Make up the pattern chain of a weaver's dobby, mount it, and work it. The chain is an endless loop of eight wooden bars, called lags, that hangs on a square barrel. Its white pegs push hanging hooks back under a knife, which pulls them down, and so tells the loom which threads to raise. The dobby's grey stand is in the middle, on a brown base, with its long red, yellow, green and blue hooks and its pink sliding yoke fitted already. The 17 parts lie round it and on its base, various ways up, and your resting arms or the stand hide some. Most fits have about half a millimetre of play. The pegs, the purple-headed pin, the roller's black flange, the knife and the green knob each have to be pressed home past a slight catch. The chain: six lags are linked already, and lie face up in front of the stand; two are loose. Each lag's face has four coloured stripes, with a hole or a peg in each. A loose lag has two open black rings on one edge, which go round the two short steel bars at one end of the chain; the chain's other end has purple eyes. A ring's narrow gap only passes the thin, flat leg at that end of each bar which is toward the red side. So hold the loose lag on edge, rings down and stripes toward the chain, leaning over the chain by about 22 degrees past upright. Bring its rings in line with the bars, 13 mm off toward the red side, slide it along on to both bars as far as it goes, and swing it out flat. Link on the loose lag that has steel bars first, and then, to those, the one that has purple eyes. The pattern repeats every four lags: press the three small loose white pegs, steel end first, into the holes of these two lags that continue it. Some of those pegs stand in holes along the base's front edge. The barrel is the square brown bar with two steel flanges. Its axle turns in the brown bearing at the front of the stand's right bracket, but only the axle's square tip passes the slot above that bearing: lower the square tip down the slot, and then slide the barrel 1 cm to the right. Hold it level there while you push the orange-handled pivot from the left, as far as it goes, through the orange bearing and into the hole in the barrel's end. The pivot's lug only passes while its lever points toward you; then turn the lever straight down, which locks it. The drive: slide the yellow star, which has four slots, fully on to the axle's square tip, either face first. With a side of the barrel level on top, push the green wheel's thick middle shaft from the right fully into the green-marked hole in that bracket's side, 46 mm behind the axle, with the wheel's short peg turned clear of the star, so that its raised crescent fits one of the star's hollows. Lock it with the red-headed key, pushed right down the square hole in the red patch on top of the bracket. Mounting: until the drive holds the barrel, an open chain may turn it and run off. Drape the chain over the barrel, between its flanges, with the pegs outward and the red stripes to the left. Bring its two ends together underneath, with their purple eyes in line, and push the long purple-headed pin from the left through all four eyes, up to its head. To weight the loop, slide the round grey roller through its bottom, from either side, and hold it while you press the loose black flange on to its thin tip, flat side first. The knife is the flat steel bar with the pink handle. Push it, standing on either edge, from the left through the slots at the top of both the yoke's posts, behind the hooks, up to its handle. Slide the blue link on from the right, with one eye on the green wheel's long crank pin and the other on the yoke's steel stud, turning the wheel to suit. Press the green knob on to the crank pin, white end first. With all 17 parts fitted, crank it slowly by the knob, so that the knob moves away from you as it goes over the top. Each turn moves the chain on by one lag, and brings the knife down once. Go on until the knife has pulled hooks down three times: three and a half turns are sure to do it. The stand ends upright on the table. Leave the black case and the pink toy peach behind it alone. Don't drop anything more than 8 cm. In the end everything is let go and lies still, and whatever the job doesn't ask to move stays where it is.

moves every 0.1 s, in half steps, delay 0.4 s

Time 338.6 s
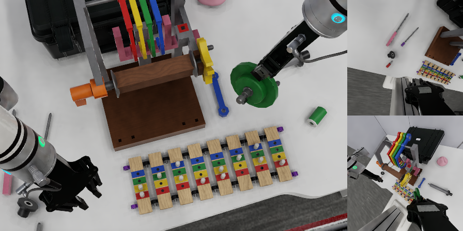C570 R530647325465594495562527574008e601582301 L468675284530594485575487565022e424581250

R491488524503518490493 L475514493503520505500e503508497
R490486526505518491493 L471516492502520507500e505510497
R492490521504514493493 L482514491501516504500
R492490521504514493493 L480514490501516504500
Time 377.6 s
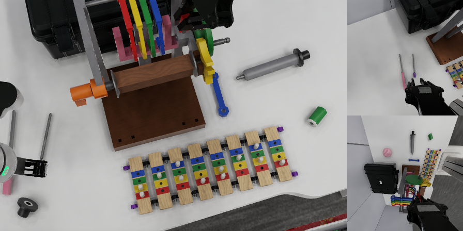C570 R503627333454589492535509407010e577574309 L440690299501598517600500492028e421586240

R496500513497504497490
R497498512497504497490
R497500510497504497490
R498500508
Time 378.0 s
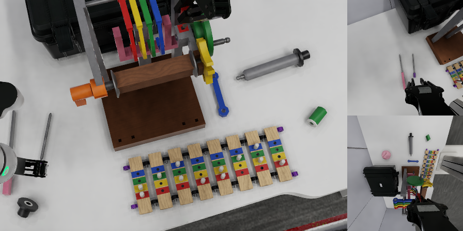C570 R503627335457590490531505405010e574571310 L440690299501598517600500491028e421586239

R499502504
R500506500
R500508500
R501510498
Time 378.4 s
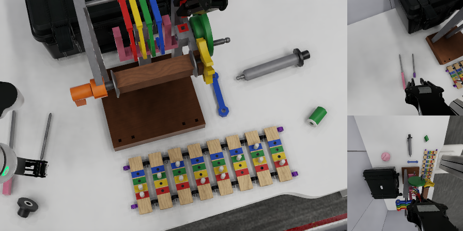C570 R502627338458590489528501404010e571568310 L440690299502598517600500491028e421586239

R501510498
R501508498
R501508498
R502510499
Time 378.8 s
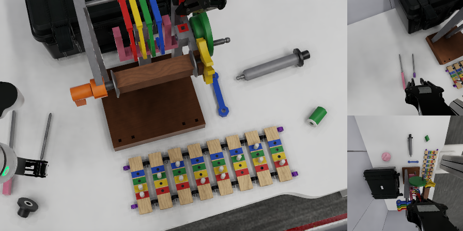C570 R502628338458590490528502404010e571568310 L441690299502598517600500491028e421586239

R502510499
R501510498
R501510498498500499490
R501510498
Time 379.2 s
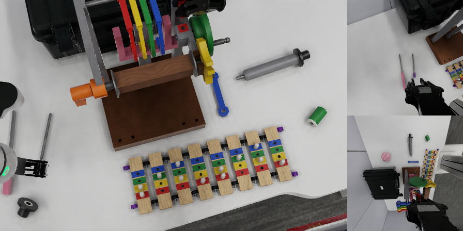C570 R502629338458590490528502404010e571568310 L441690299502598517600500491028e421586239

R500508500
R498504499
hold
hold
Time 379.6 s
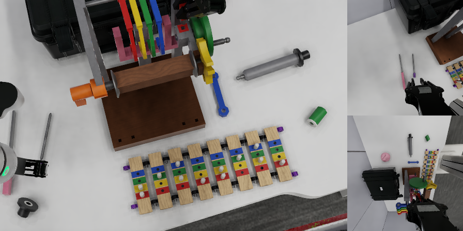C570 R503630339458590489528501404010e571569310 L441690299502598517600500491028e421586239

hold
hold
hold
hold
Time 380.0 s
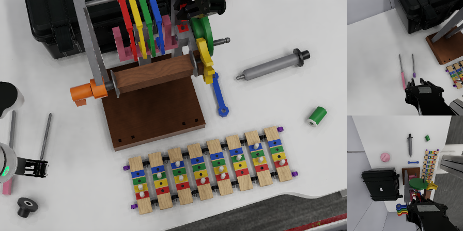C570 R502631339458590489528501404010e571569310 L441690299502598517600500491028e421586239

R501502498
R501504498
R501506498
R502508501
R502508501
R502506501
R502504501
R502504501
R502504499
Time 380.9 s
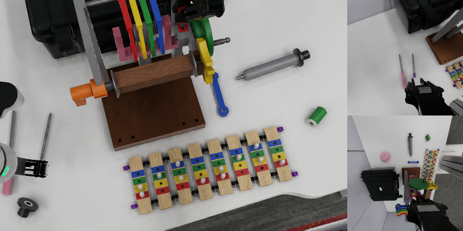C570 R502632338458590489528501404010e571569309 L441690299502598517600500491028e421586239

R502504499
R502504499
hold
R500504500
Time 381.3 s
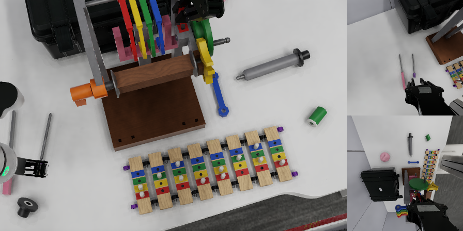C570 R502633338458590489528501404010e571570309 L441690299502598517600500491028e421586239

hold
R502504501
hold
hold
R502504501
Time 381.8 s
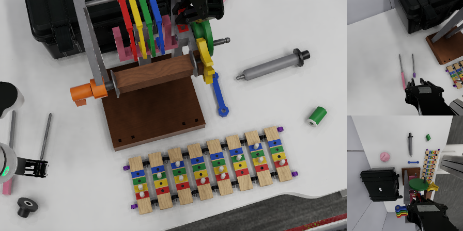C570 R502633338458590489528501404010e571570309 L441690299502598517600500491028e421586239

R502504501
hold
R500502500
R500506500
R500506500
R502506501
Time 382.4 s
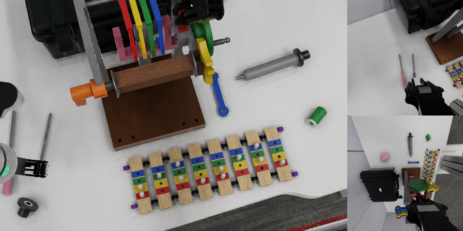C570 R502634338458590489528501404010e571570309 L441690299502598517600500491028e421586239

R502506501
R500508500
R500508500
R500506500
R500506500
